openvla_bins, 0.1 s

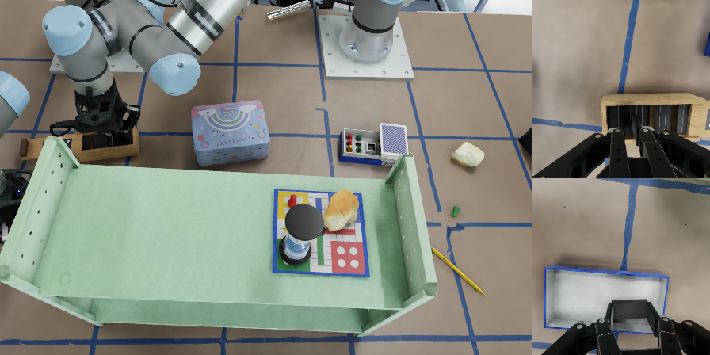R -490 102 825, -4 49 87, 15 86 -48, 47. L -342 -98 915, -4 49 87, -98 14 -13, 15. Camera 807, 5 -49 -87

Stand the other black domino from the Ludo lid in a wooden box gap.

128 126 127 128 128 128 19 128 128 128 128 128 128 43
